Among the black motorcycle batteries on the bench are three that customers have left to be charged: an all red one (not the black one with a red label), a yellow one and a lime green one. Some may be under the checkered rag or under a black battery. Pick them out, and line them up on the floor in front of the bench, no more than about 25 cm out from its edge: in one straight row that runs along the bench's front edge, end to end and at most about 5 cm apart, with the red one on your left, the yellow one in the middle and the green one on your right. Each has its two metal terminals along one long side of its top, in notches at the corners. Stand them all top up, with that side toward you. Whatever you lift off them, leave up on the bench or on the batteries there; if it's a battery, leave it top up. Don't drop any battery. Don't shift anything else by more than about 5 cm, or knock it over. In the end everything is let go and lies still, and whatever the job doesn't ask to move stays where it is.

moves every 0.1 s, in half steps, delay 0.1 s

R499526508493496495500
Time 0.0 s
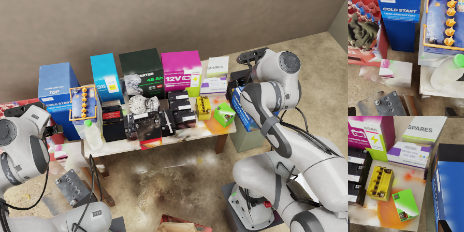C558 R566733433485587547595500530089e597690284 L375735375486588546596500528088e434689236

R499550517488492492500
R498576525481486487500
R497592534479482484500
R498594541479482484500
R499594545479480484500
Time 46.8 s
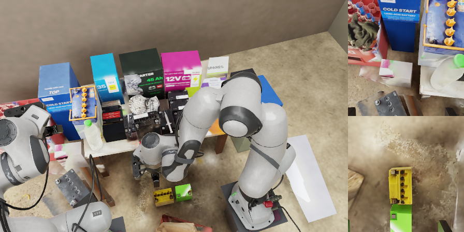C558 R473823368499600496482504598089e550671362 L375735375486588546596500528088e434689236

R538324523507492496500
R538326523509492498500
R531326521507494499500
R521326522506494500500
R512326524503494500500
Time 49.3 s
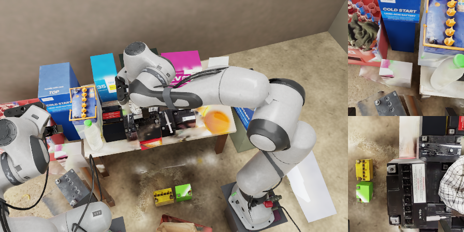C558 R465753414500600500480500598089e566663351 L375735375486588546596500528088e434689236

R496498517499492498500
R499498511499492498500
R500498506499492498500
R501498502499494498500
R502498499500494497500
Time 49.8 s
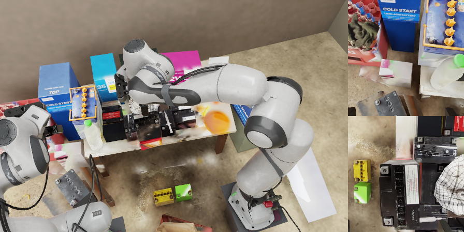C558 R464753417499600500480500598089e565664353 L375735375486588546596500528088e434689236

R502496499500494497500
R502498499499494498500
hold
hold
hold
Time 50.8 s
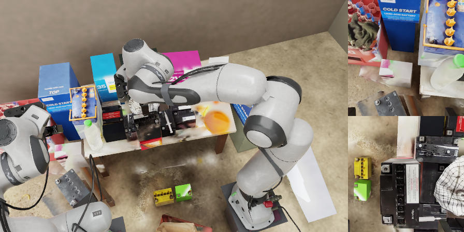C558 R464753417501600499477501597089e564664354 L375735375486588546596500528088e434689236

hold
R500524500
R500548500
R501578502
R500598506
R499600508
R501596507
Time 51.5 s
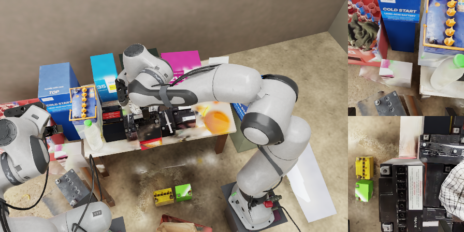C558 R464762416502600497477504597089e562665356 L375735375486588546596500528088e434689236

R501590507507502502500
R500584506507502502500
R498582504507502502500
R498574504507504505500
R498568504507504505500
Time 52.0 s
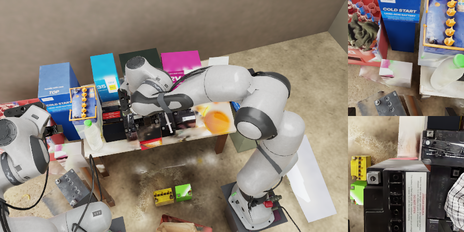C558 R465778417502600496475504597089e559666361 L375735375486588546596500528088e434689236

R500552503507504505500
R500540503507506502500
R500524503507506502500
R498514504508506504500
R498508504507506505460
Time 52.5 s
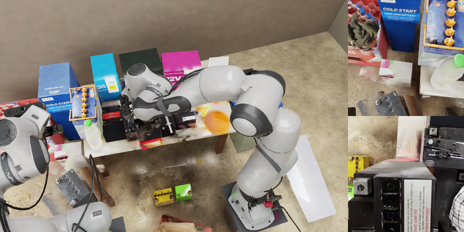C558 R465786417503600496475504597089e557668364 L375735375486588546596500528088e434689236

R498506504507506505460
R500506503507506505460
R500506503507504505460
R501506502505504503460
R501504504505504503460
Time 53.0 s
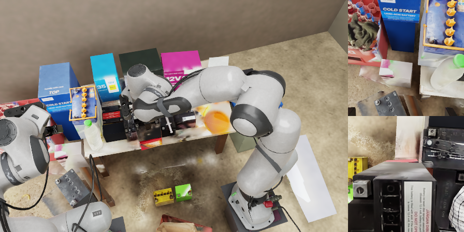C558 R464786417502600497476503597068e557667364 L375735375486588546596500528088e434689236

R501504504504504502460
R501504504
R501504504
R501504504
R501504504
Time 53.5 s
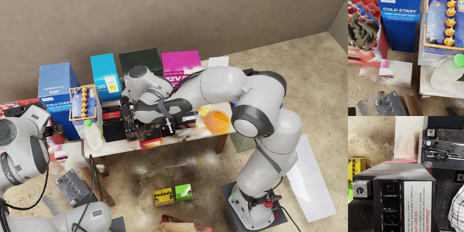C558 R464786417501600498476502597068e557667363 L375735375486588546596500528088e434689236

R501490504
R501478504
R501452504
R501426504
R501410504
R501396504
R501396504
R498396504
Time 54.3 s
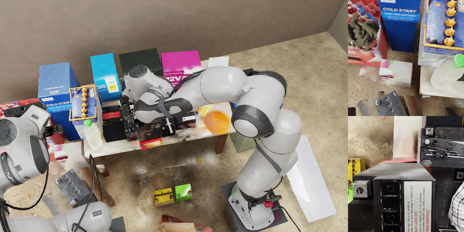C558 R465786417501600498478502598068e557667363 L375735375486588546596500528088e434689236

R493396504
R490400503
R488400502
R488402502
R490408501
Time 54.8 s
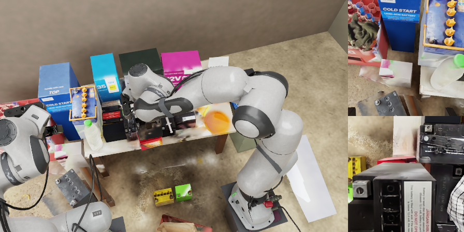C558 R465783418502600499478501598068e558667362 L375735375486588546596500528088e434689236

R496430495
R504462489
R511496485495496497490
R511520488493496495490
R507528496495498497490
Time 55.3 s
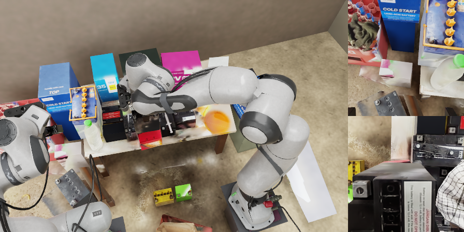C558 R464769417499600501478499598068e562665357 L375735375486588546596500528088e434689236

R503524503
R500516506
R496506508
R495498510
R493494511
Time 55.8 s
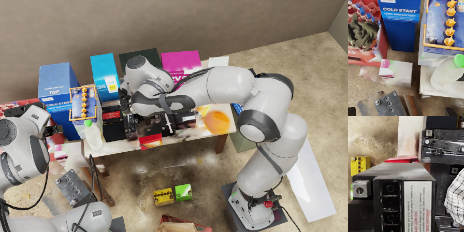C558 R465774416502600498477503597068e561665359 L375735375486588546596500528088e434689236

R494492508
R495494507
R497494503
hold
hold
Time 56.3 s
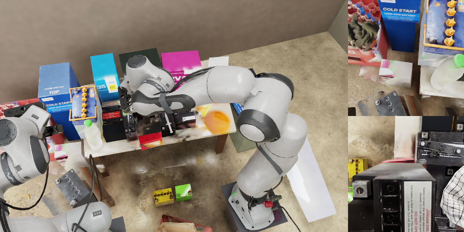C558 R464773417500600499478501597068e561665359 L375735375486588546596500528088e434689236

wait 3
R529500510
R558500519
R558500519
R579502522
R590502523
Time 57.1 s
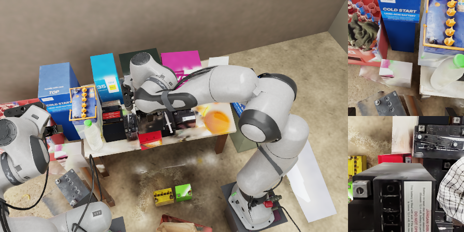C558 R469772420500600499477501597068e562665358 L375735375486588546596500528088e434689236

R597504523
R582504517
R585502517
R585502517
R592502519
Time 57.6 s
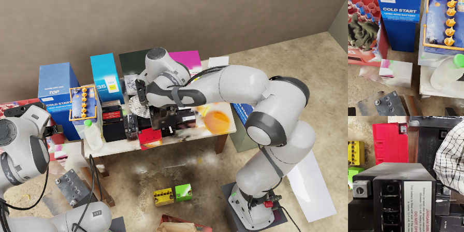C558 R483772426501600498477502597068e568663354 L375735375486588546596500528088e434689236

R578502515
R582504517503502500490 L516504507500496497500
R584504518 L530506514498490494500
R590504523 L545510519498486491500
R575502518 L542512519497488490500
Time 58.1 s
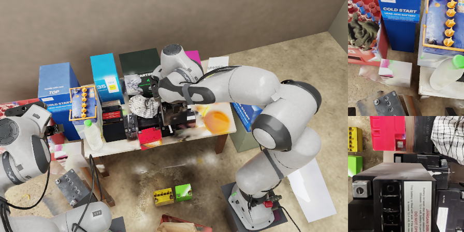C558 R497772431501600499478502597068e572662349 L376735376486588546595500530088e435689236

R579502520 L555516525495484488500
R583502521 L567518530494478484500
R590502523501502502490 L582520535493474482500
R576502519 L568514531494480484500
R581502521 L568512531493478485500
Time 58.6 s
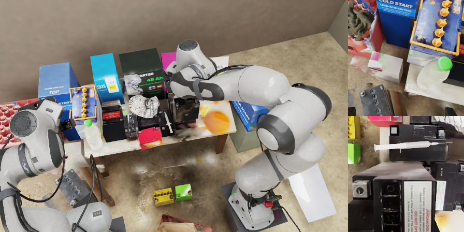C558 R511772436501600498479502598068e576662347 L387738380486589543591495541088e436687239

R582502523 L572512533493476482500
R589502525 L581514537493474482500
R575502521 L568512531493480485500
R579502522 L570514533493478485500
R583502524 L574514535491476484500
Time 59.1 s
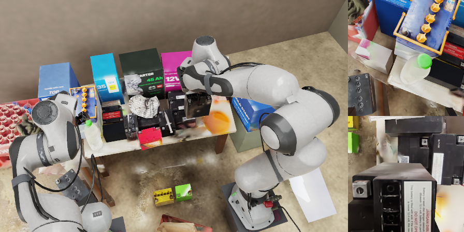C558 R525772441499600497480503598068e579661345 L398741386487591538584490553088e436683244

R593502529 L583516537491472484500
R580502524505500496490 L568512531493478485500
R577522524505500496490 L571512532493476485495
R573540522505500496490 L574514535491474484495
R576556522503500495490 L585516538491470484500
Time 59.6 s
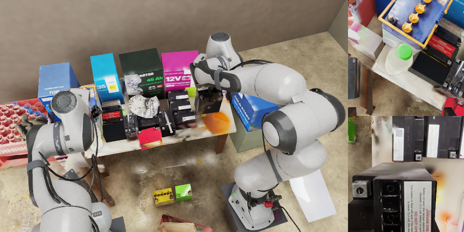C558 R539773447498600498481502598068e581661345 L411744391489593534575485565085e437679250

R558548514503498495490 L563512531493478488500
R540566511500498494490 L561512532493476488500
R522580508 L562512534491474486500
R512596505 L573512537491470486500
R508584504 L561510532491476489500
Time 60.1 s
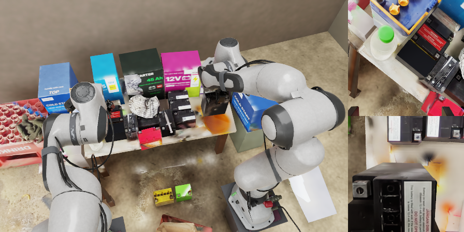C558 R547782449498600499481501598068e581662348 L424747396490595530564483575084e438675257

R508582501 L567512535491474489500
R507576499 L572514539491472486500
R506572500 L580514542490468485500
R504564499 L587520544490466485500
R505556496 L588524546488464486500
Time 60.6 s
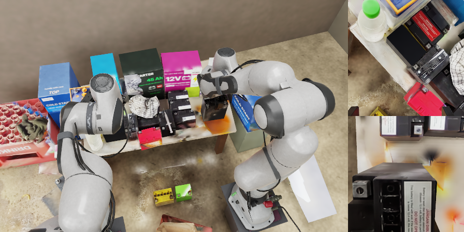C558 R547796450499600499481501598068e578662356 L437749401491597525550483585084e439671266

R502546493 L581524544488466486500
R504540492 L576534543487464485500
R502538490 L573542543487462485500
R501534489 L561540538488466486500
R501530486 L555552537487466488500
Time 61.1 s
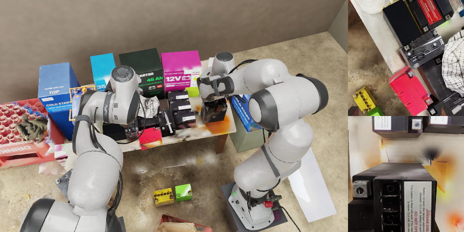C558 R548802451500600499481501598068e575664362 L451756407494598517529485594084e440667279

R501528486 L549560540488464489500
R500524484 L539556537491468492500
R500520484 L535566538492468491500
R501516483 L529574538492466491500
R501512483 L524574535494468492500
